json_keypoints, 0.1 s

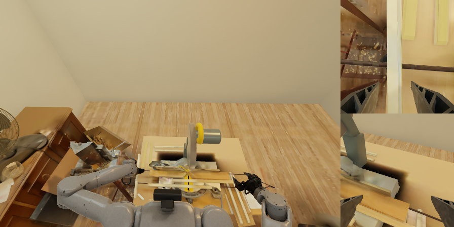R 249 -419 299, 76 25 -60, 33 -94 2, 78. L 326 264 75, 24 1 -97, 7 -100 1, 35. Camera -80 -26 1239, 66 4 -75, 3 -100 -2
{"right": {"points": [157.4, -449.6, 370.3, 232.5, -372.6, 297.8, 265.0, -465.5, 299.6]}, "left": {"points": [297.5, 263.4, 191.6, 328.1, 236.9, 75.3, 324.3, 292.0, 74.8]}}

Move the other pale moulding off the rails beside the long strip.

{"left": {"points": [297.4, 264.1, 190.7, 328.1, 239.6, 74.4, 324.5, 291.1, 74.0]}}
